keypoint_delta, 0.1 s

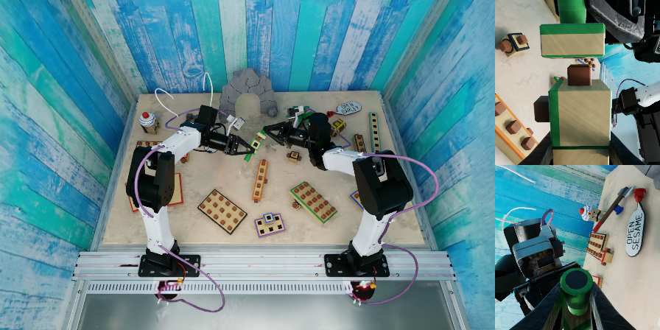R 50 758 568, -91 13 39, 24 94 25, 17. L -9 786 503, 95 29 -14, 18 -84 -51, 31. Camera 943, -2 87 49, 100 2 0

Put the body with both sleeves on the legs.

R499494505502520500495488492 L500501497495528516505476484
